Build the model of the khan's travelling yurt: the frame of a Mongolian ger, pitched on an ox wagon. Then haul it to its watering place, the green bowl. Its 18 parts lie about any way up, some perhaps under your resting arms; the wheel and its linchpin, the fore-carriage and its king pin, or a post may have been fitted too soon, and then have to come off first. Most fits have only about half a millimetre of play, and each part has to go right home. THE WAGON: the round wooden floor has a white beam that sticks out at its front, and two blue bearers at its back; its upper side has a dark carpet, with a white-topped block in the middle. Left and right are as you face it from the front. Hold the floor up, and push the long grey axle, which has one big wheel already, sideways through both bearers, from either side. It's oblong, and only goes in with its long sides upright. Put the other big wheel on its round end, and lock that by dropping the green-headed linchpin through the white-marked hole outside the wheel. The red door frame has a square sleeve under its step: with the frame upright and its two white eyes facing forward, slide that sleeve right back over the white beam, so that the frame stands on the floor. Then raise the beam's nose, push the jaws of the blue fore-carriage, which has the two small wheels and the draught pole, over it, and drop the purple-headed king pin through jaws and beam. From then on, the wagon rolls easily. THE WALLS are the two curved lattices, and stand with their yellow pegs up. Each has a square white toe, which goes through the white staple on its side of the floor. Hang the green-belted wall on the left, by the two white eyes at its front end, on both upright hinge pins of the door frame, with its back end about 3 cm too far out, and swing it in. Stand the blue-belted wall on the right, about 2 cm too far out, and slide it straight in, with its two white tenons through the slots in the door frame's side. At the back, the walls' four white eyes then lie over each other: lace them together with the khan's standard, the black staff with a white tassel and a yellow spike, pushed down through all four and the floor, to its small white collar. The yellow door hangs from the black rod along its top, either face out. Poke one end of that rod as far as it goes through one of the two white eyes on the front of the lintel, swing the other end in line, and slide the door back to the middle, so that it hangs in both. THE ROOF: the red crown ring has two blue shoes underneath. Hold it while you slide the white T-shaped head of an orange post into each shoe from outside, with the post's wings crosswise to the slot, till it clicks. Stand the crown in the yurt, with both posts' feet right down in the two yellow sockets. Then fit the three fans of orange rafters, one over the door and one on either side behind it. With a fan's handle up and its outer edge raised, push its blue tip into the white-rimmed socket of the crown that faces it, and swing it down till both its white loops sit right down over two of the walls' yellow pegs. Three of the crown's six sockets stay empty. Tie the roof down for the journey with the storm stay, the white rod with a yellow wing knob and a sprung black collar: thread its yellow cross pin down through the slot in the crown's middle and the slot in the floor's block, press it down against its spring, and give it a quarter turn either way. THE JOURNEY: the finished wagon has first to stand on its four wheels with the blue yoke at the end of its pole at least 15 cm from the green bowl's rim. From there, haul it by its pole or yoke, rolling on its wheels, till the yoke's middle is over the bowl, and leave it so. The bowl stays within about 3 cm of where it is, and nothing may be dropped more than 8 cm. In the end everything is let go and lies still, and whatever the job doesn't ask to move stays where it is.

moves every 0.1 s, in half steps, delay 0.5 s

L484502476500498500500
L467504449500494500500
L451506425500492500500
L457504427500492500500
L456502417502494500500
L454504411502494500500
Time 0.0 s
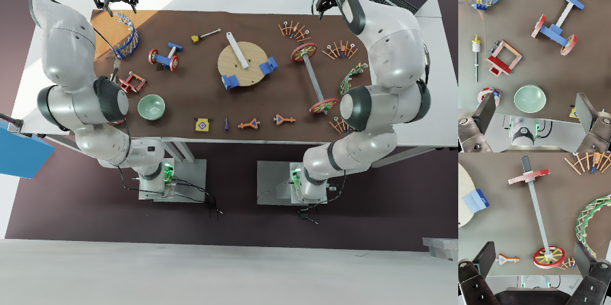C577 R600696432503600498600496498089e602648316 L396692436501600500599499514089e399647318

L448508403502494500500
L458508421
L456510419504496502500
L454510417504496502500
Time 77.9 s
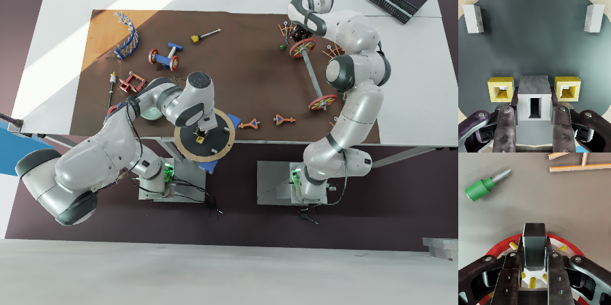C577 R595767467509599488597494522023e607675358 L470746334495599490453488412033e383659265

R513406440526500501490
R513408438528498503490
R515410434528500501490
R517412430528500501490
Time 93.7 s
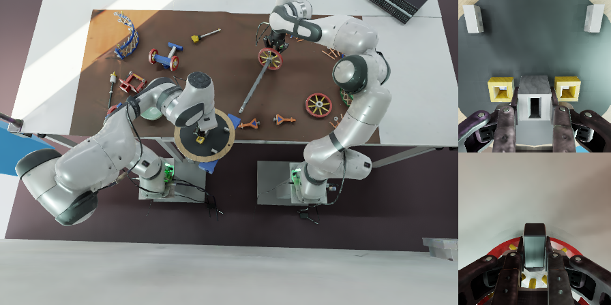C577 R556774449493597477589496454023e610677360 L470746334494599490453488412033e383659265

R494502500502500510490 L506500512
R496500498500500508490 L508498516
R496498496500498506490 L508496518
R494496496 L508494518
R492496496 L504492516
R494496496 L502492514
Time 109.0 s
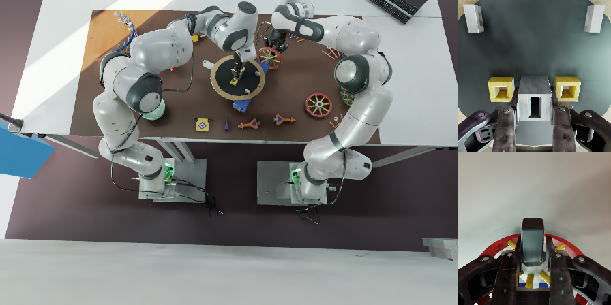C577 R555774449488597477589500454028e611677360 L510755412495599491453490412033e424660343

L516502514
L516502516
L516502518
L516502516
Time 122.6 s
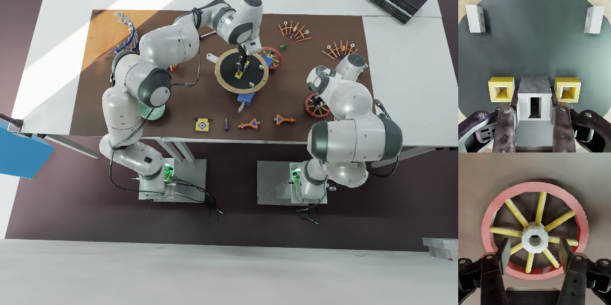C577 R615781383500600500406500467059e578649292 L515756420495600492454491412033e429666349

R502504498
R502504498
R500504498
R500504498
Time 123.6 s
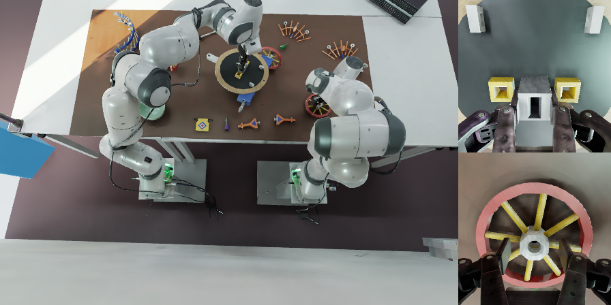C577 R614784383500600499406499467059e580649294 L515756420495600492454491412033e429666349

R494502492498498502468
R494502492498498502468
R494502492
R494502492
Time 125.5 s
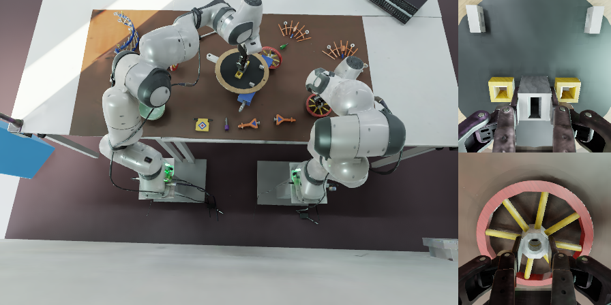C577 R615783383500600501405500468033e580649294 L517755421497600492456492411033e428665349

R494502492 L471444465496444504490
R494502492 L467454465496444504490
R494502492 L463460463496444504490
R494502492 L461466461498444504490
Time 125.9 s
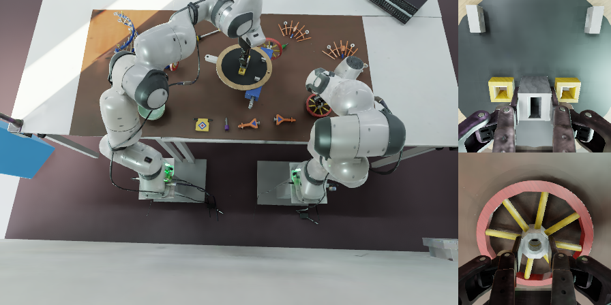C577 R615783383500600501405500468033e580649294 L517741418501600490479491403033e427662345

R494502492 L457470461498444506490
R494502492 L457474461498444506490
R494502492 L457478463498442504490
R494502492 L457484465500442502490
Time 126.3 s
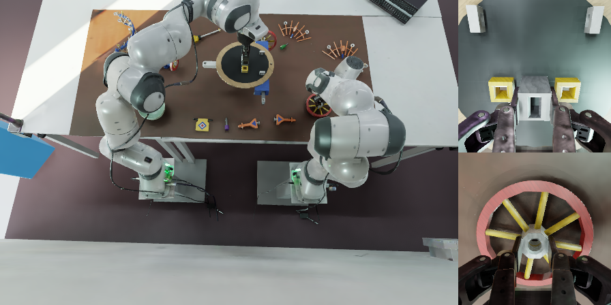C577 R615783383500600501405500468033e580649294 L517735416505599489501489401033e425660342

R494502492 L457488467500442502490
R494502492 L457494467500442502490
R494502492 L455498467500442502490
R494502492 L455504469500442502490
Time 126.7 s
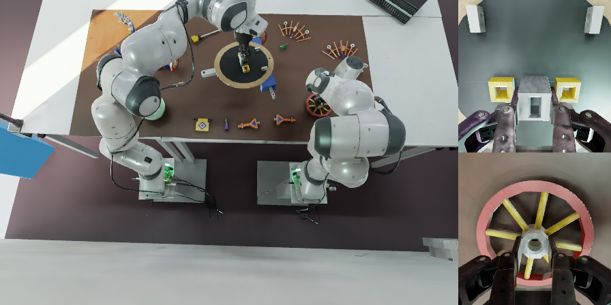C577 R615783383500600501405500468033e580649294 L515730411508599488531486406033e422656337

R494502492 L455508469502442502490
R494502492 L453512471502442502490
R494502492 L451514471502440500490
R494502492 L449518471500440500490
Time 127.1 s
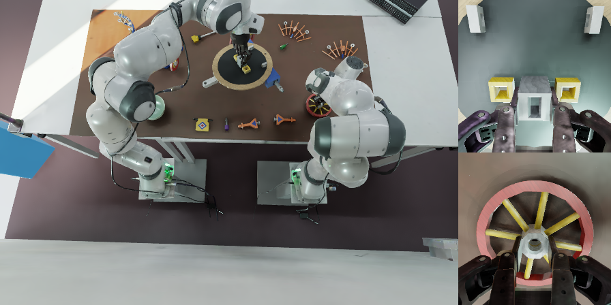C577 R615783383500600501405500468033e580649294 L513728409511599488552484416033e420653332

R494502492 L447522471500440500490
R494502492 L447528471500442500490
R494502492 L447532471500442500490
R494502492 L447538471500442502490
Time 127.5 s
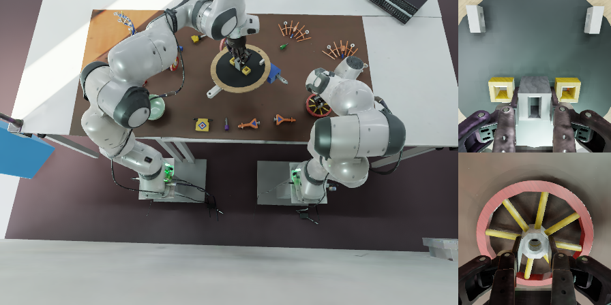C577 R615783383500600501405500468033e580649294 L510729406514599490572483433033e417651326

R494502492 L445540473500442502490
R494502492 L445544473500442500490
R494502492 L445546473502442500490
R494502492 L444552475502446500490
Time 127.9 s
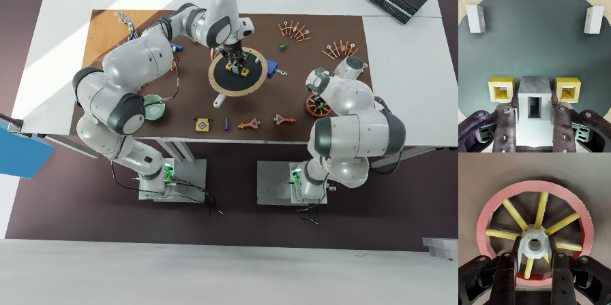C577 R615783383500600501405500468033e580649294 L506734403518598493589481458033e414649320

R494502492 L444558475502450498490
R494502492 L446552477500462492490
R494502492 L448542479502472488490
R494502492 L446518483502480480490
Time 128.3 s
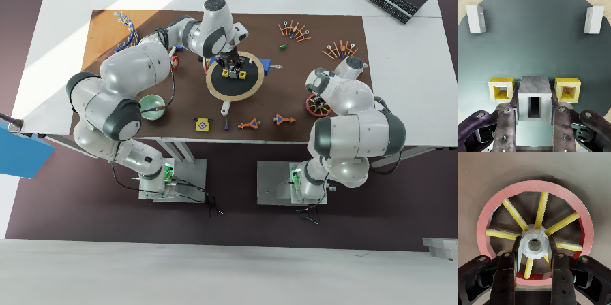C577 R615783383500600501405500468033e580649294 L503739402519598496596480480033e412648316

R494502492 L444494485505488474490
R494502492 L442474487505494470490
R494502492 L440466485507498468490
R494502492 L446474481507498474490
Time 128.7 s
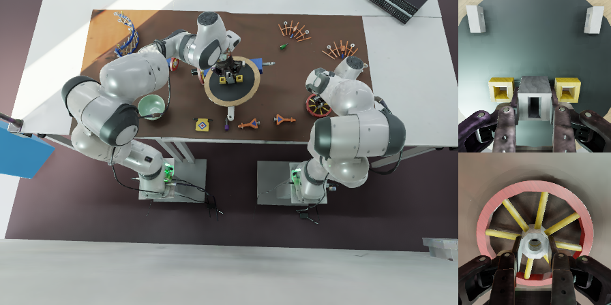C577 R615783383500600501405500468033e580649294 L499748400524597499597476500033e410647313

R494502492 L452484479506500480490
R494502492 L460490477504500484490
R494502492 L468494477504500488490
R494502492 L474498479504500492490
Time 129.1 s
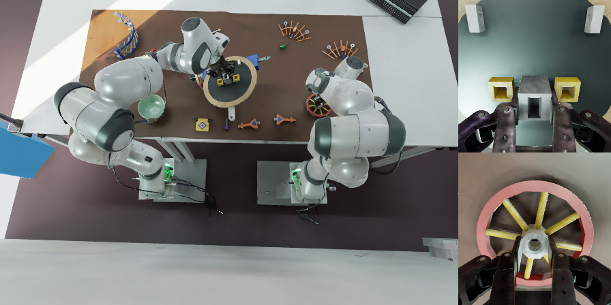C577 R615783383500600501405500468033e580649294 L495746401538592500592462505033e407647308

R494502492 L478500480
R494502492 L482500480
R494502492 L484500480
R494502492 L484500482
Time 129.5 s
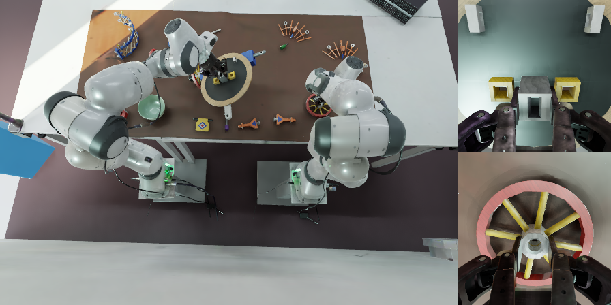C577 R615783383500600501405500468033e580649294 L491744401547588501588453504033e403646303

R494502492 L484502482
R494502492 L484500482
R494502492 L488500486
R494502492 L492498492
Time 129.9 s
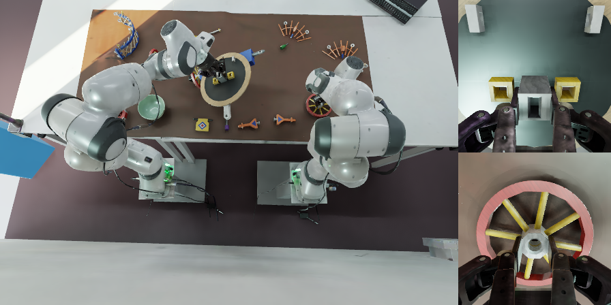C577 R615783383500600501405500468033e580649294 L490744400548588502588452504033e402646301

R494502492
R494502492 L502498504
R494502492 L504500506
R494502492 L506500506
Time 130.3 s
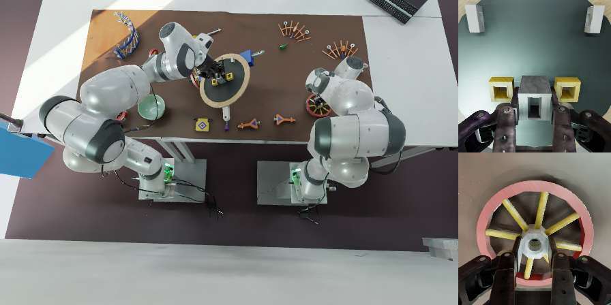C577 R615783383500600501405500468033e580649294 L488744398549587502587451504033e401646300

R494502492 L506500506
R494502492 L506500506
R494502492 L506500506
R494502492 L506500504
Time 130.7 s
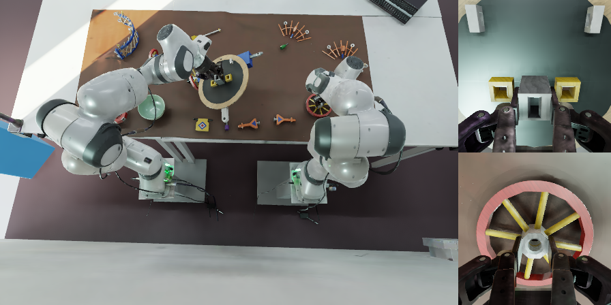C577 R615783383500600501405500468033e579649294 L487744397549587503587451504033e400646298

R494502492 L506500504
R494502492 L506500504
R490470496500494502490 L506500504
R486440500504488502490 L506500504
R476426508510478504490 L504502504
R472416519518468504490 L504502502
R465424527526460505490 L502504500
R459436529530454505490 L500504498
R457450527530452505490 L498504498
R459458525532450505490 L498504498
R461462527534450505490 L498504498
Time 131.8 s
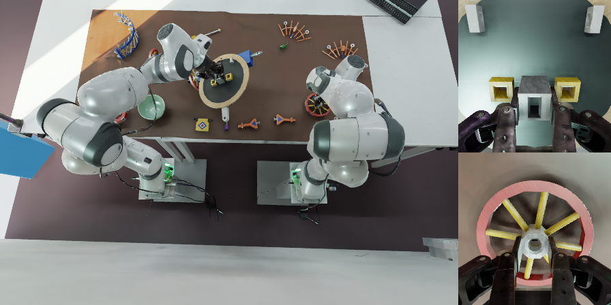C577 R612779384497600502408498462033e579649290 L488743398549587503587451504033e400646299

R461460529534450505490 L498504498
R459458529534452505490 L498504498
R457456529534452505490 L498502498
R455456531534452505490
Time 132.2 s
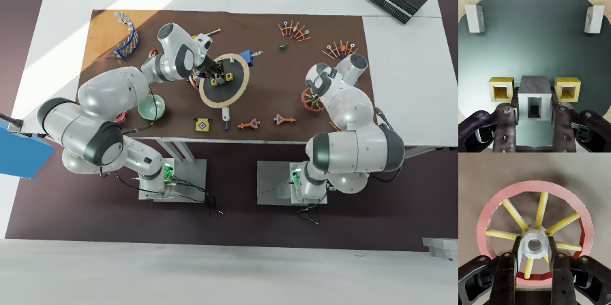C577 R605773389490599514418500442033e579650283 L488743398549587503587451504033e401646299

R455454531534450505490
R455454533534450507490
R453454533534450507490
R453452535534450509490e528498491
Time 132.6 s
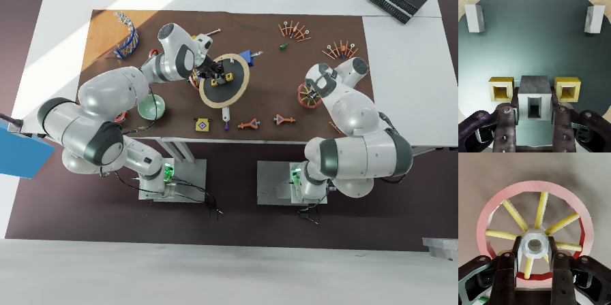C577 R598770393481595524434506425033e583649280 L488743398549587503587451503033e401646299

R451452539534450509490e528496499
R451448543534450509490
R445446545532450511490
R443442547532450511490
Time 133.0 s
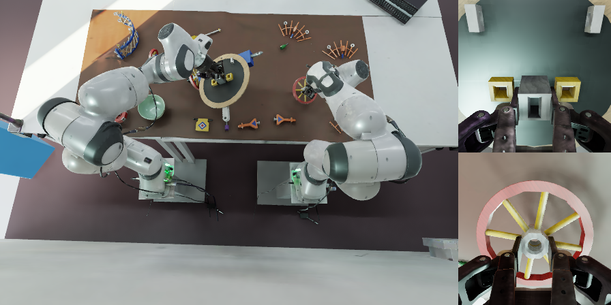C577 R591766396470589533456517412033e587649277 L488743398549587503587451503033e401646299

R443442549532448513490
R443442549532448513490
R445440549532448513490
R445440549532448513490
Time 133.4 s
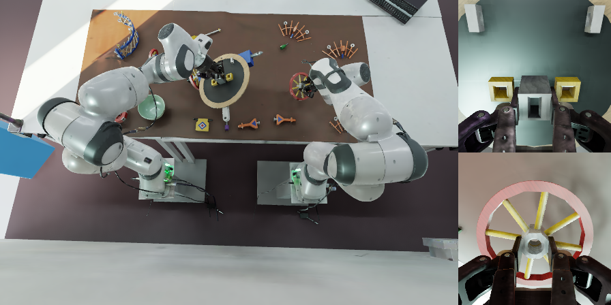C577 R584762400459583538476530408033e591648277 L488744398549587503587451503033e401646299

R447438549532448513490
R447434549532448513490
R449432549532450513490
R451430547532450513490
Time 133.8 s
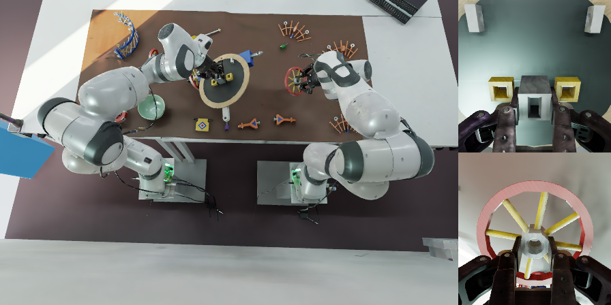C577 R578757403448577537494540409033e594648279 L488744398549587503587451504033e401646299

R451430547534450513490
R453428545534450513490
R455428545534450513490
R459426543532448513490
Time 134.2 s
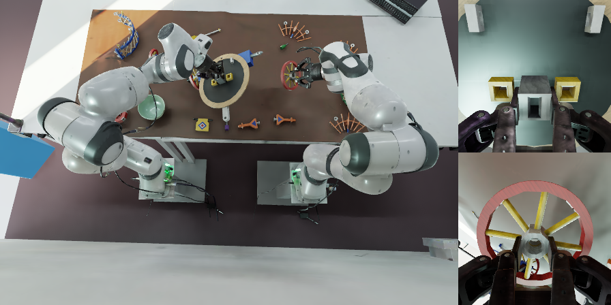C577 R570750407435569532516554417033e597646285 L488744398549587503587451504033e401646299

R461426543532448513490
R465426541532448511490
R469430539532448509490
R471430535532446507490
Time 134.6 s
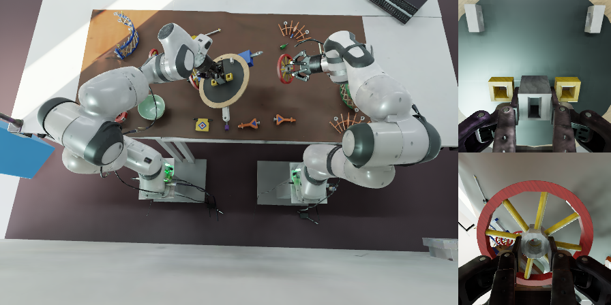C577 R564743411426562526529564429033e599646290 L488744398549587503587451504033e401646299

R475430532532446507490
R471438529530448507490
R467446525528452505490
R466468519522462502490
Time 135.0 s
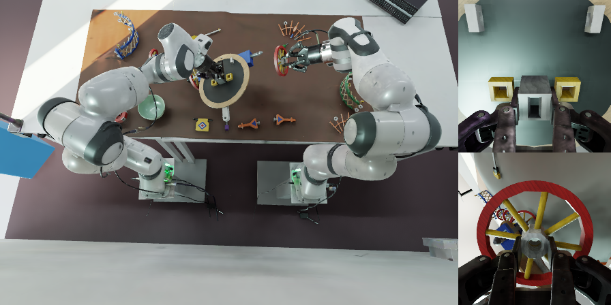C577 R557734415417554516539576447033e601645298 L488744398549587503587451504033e401646299

R470482513516472500490
R476492508512480498490
R482494504508484498490
R486492502508488498490
